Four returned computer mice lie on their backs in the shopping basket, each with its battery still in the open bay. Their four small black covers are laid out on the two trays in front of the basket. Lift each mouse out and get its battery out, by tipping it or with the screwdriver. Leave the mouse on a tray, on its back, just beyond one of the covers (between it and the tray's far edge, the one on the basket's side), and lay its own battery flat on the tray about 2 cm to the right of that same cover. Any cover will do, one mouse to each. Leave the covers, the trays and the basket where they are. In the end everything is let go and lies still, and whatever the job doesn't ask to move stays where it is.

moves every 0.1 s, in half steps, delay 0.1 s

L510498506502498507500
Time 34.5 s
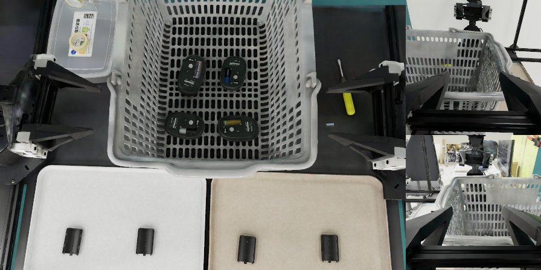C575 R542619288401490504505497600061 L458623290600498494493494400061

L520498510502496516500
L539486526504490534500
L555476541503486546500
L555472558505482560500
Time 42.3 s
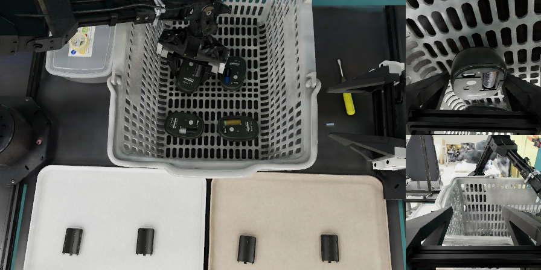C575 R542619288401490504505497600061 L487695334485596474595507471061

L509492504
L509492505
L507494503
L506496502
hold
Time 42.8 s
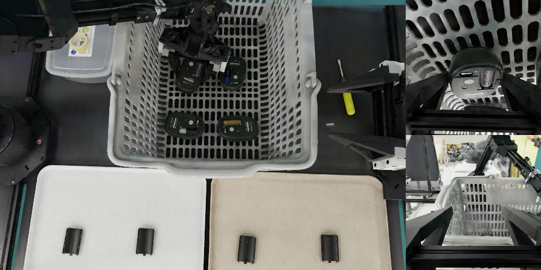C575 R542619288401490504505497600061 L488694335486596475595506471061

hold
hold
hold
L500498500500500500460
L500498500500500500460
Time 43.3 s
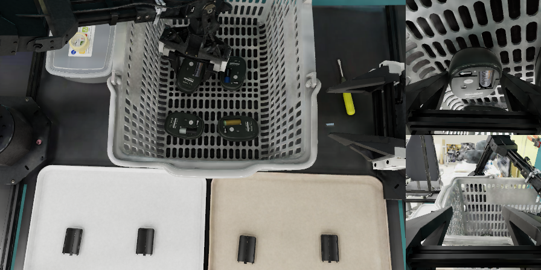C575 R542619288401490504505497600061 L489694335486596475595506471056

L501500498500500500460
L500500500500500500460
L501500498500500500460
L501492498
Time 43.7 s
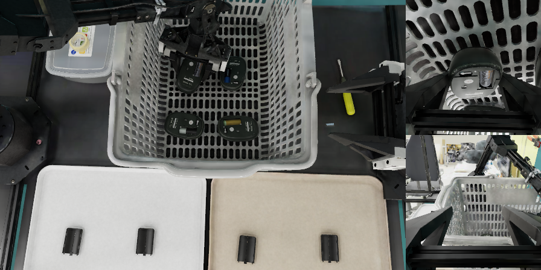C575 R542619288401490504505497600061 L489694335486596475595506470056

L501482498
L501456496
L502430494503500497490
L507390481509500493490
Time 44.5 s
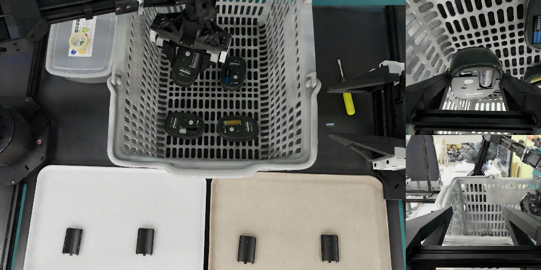C575 R542619288401490504505497600061 L488667328490598483596505471056

L503326432521504485490
L500334434521504485490
L499336435521506485490
L497360435517522483490
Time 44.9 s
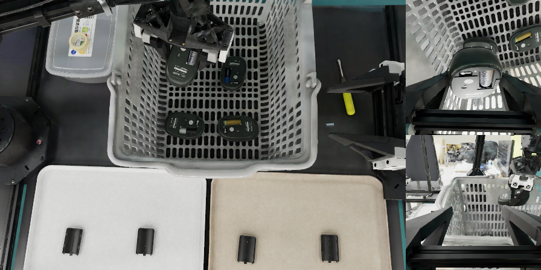C575 R542619288401490504505497600061 L489640317497600495595502469056

L495384436513536484490
L495418440509554482490
L495442442508568484490
L495454442507576483490
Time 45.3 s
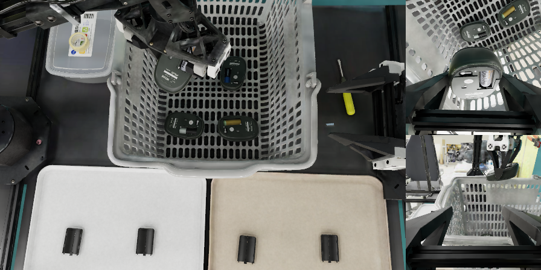C575 R542619288401490504505497600061 L488625307504600501581497442056

L495460442507580483490
L493464441508580484490
L488470442510580485490
L487474439510580485490
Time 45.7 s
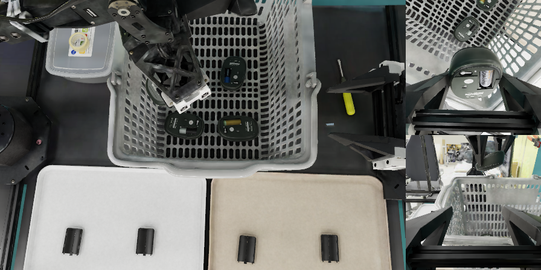C575 R542619288401490504505497600061 L487619297514599501542495410056

L486476437510580485490
L485480417508574479490
L484486397508568475490
L476496368501562470490
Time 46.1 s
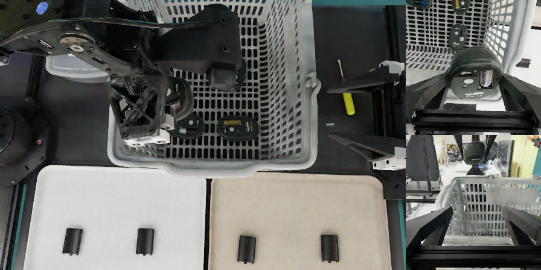C575 R542619288401490504505497600061 L485615284525597498497498400056

L469504348497558469490
L461528346493552469490
L456546348490548470490
L451576361491544473490
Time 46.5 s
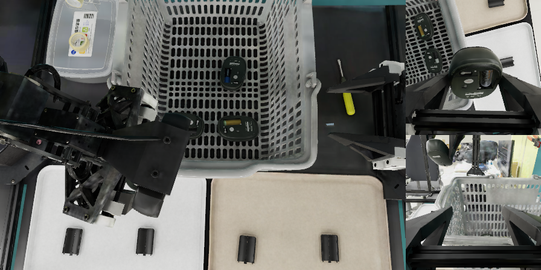C575 R542619288401490504505497600061 L479617262538591487468499405056

L449596373490540477490
L435612387488538480490
L426616398488536480490
L424616413488532480490
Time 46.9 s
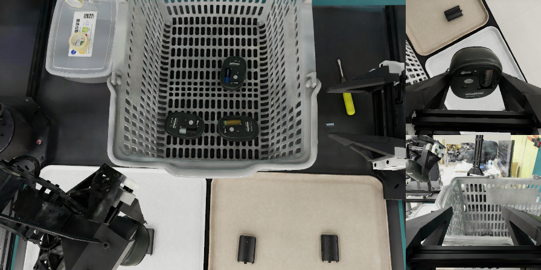C575 R542619288401490504505497600061 L468636238546583469445499417056

L427614422486530482490
L457614440484520481490
L482610452482514480490
L501616464481506478490
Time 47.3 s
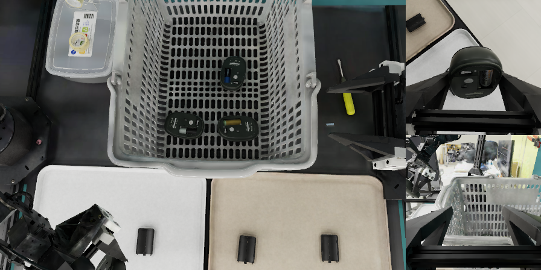C575 R542619288401490504505497600061 L460654226551573454433500425056

L508620475479502477490
L499616487478504474490
L491610496478504474490
L480594514476500474490
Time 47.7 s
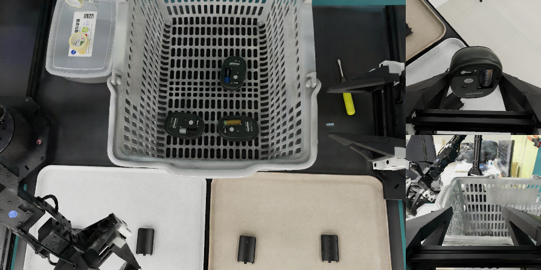C575 R542619288401490504505497600061 L462672223561557445433500426056

L469578520474500473490
L469556518474502473490
L475540516476502474490
L481526510476502474490
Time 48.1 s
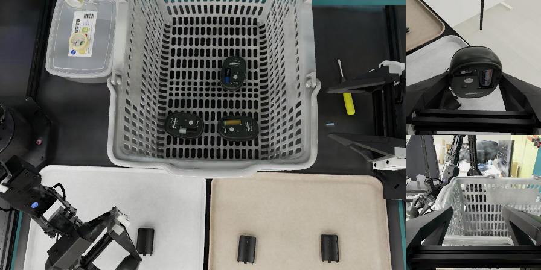C575 R542619288401490504505497600061 L460681226569535437433500426056

L486518508474500473490
L484512509476500474490
L480510512479500477490
L478510513485502483490
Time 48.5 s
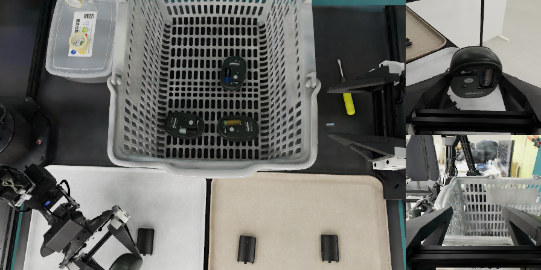C575 R542619288401490504505497600061 L459682226574512434433500426056

L478510513491502490490
L481510510
L484510509
L486512509
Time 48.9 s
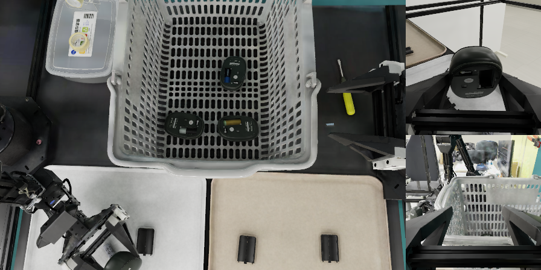C575 R542619288401490504505497600061 L459682226574504433433500426056

L486512509
L484512509
L489508506
L492506503
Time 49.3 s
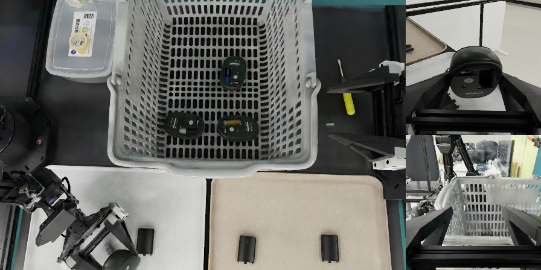C575 R542619288401490504505497600061 L457683227574506433433500426056

L496502500
hold
hold
hold
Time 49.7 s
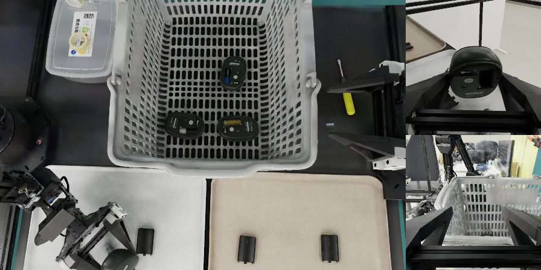C575 R542619288401490504505497600061 L457683227574506433433500426056

hold
L503496497503500503490
L504490495506500507490
L507472494512500513490
L509456493516500519490
L509456499522498526490
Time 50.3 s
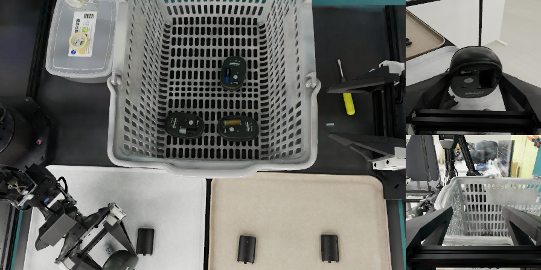C575 R542619288401490504505497600061 L457681227573518434432500426056

L510460506527496530490
L514468514531494536490
L521468512531492536490
L525464523532490538490
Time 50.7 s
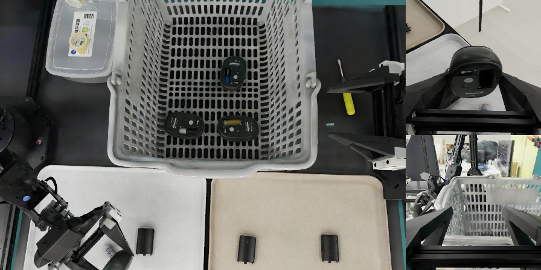C575 R542619288401490504505497600061 L457678228566547441433500425056

L523462530534490539490
L525466542536486544490
L525472546538484547490
L530482557542482553490
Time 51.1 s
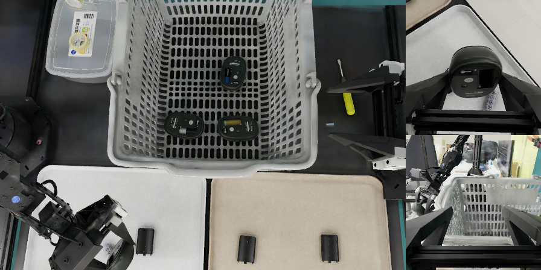C575 R542619288401490504505497600061 L457677235550576460438500422056

L533484560542482557490
L527492562543492555490
L521490562541502550490
L520496553537528538490
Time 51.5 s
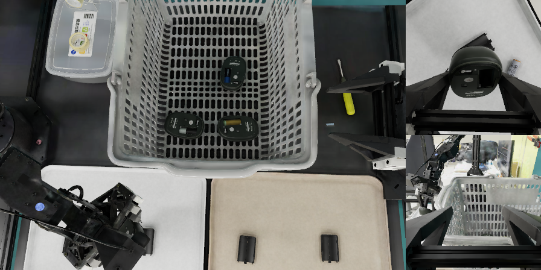C575 R542619288401490504505497600061 L459678246522597486441501419056

L521502547532546529490
L523510539528560522490
L527512536525566518490
L527516536523570518490
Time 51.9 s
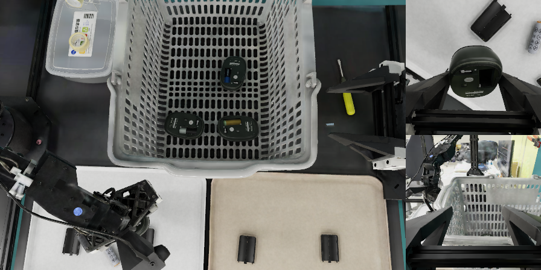C575 R542619288401490504505497600061 L460681254502600502415503447056

L529516537523570518490
L527520534522564515490
L526522532519558512490
L524528522512540507490
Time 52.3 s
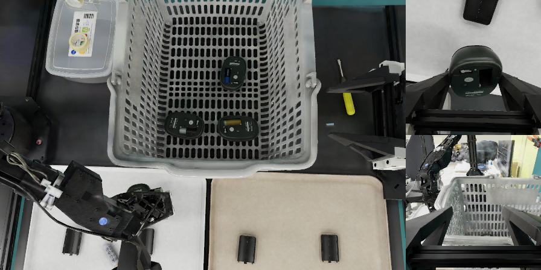C575 R542619288401490504505497600061 L462687260495598517401497489056

L521532512507524503490
L519528507504510501490
L514526503
L513512501
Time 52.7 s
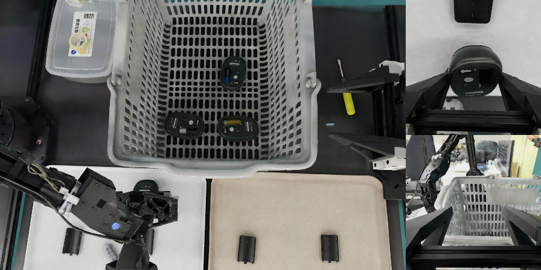C575 R542619288401490504505497600061 L463694262494598521400494500056

L510506502
L509498504
L507498503
L507496503
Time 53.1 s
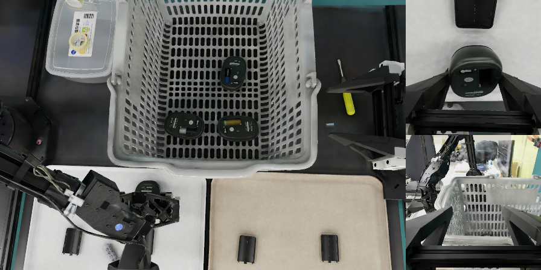C575 R542619288401490504505497600061 L464695262495598521400495500056

L507498503
L507498503
L507498503
L507496503
L507496503
L507496503499498497514
L507496503499498497505
L507498503
L504496501
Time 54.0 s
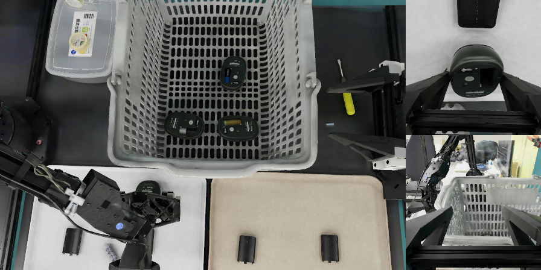C575 R542619288401490504505497600061 L464695262495598521400495500060

L501496498
L501496496
L503486497
L506478496
L506454496
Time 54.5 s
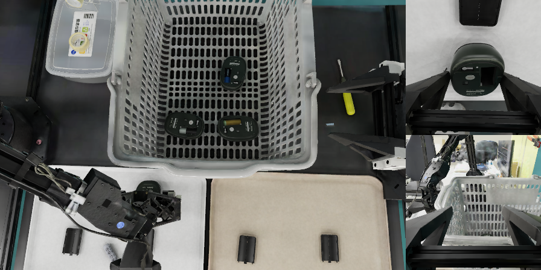C575 R542619288401490504505497600061 L464695263495598521400495499060

L508432495
L497424480498504495500
L483428467497504492500
L457448434489500489472
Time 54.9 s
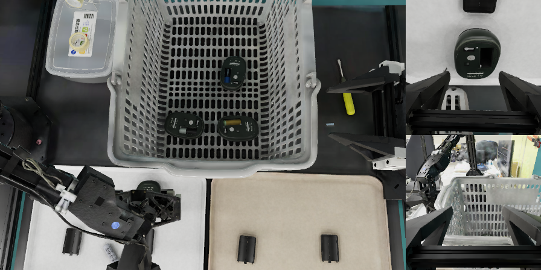C575 R542619288401490504505497600061 L464685262495598521400496499060

L433466407485494488472
L411492392476476489483
L399508384469460492500
L416512407470462495500
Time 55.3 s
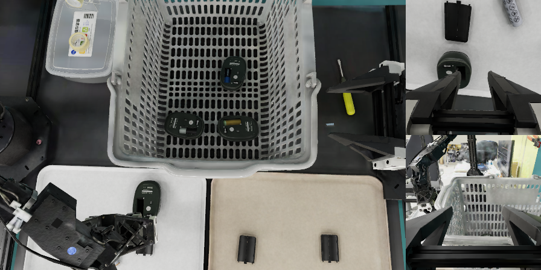C575 R542619288401490504505497600061 L452682244500600508401502484032

L432510431477470498500
L461504461487484499500
L481500484494494500500
L489498496
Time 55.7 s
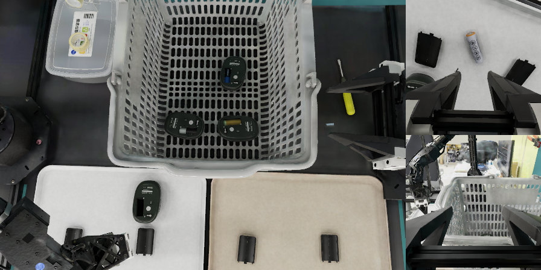C575 R542619288401490504505497600061 L445684235501600499404500471032

L490498498
L492496499
L493496497
L494498498
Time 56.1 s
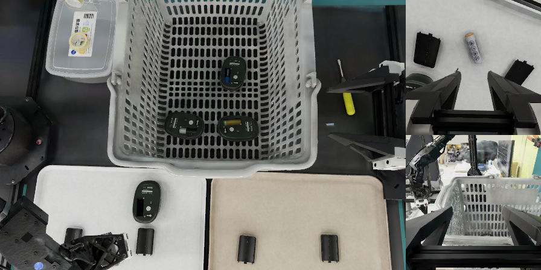C575 R542619288401490504505497600061 L444683235501600498404500471032

L494500498
L496500499
hold
hold
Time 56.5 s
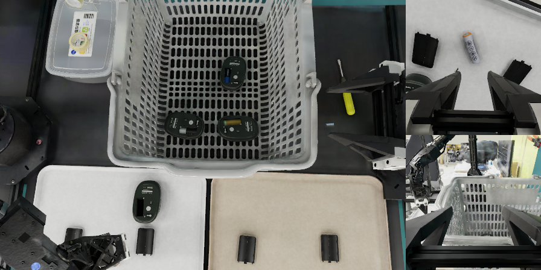C575 R542619288401490504505497600061 L443683235501600498404500471032

hold
L503508497500492500500
L507518494500486500500
L512536492500478500500
L515554489501472503500
L514556491501478503500
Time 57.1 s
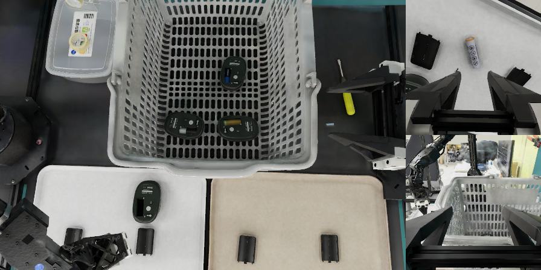C575 R542619288401490504505497600061 L445687233502600498409500459032

L510552495501486503500
L508544497502494501500
L506542500
L503534503
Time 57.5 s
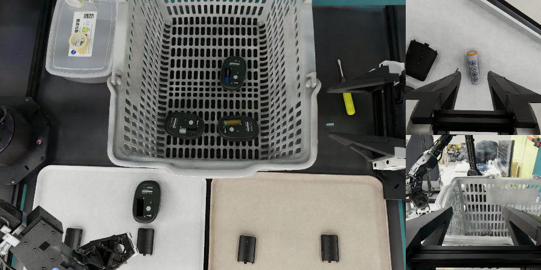C575 R542619288401490504505497600061 L446693232502600497411500454032

L502528505
L502520505
L500516506
L500514506
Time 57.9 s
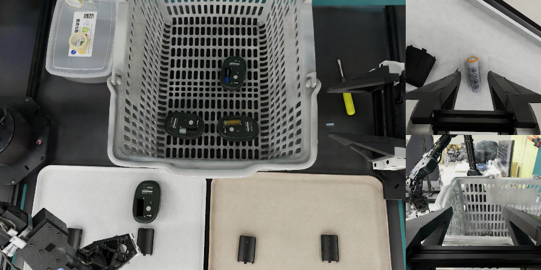C575 R542619288401490504505497600061 L446696232502600497411500454032

L500514506
L500512506
L500512506
L500508504
L499506502
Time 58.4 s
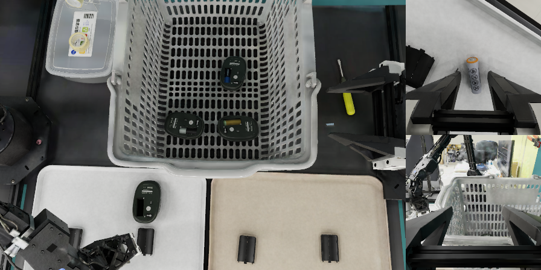C575 R542619288401490504505497600061 L446697232501600498411500454032

hold
hold
hold
hold
L502500501500498500468
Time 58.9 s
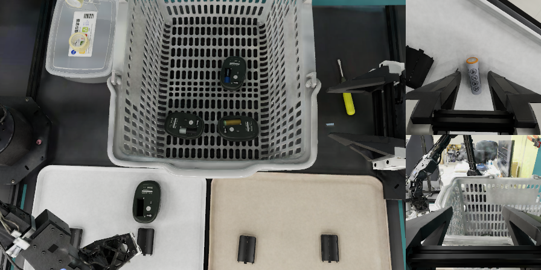C575 R542619288401490504505497600061 L446698232501600498411500454032

L502500501500498500468
L500500500500500500482
L502498501498500499489
L502500501500500500488
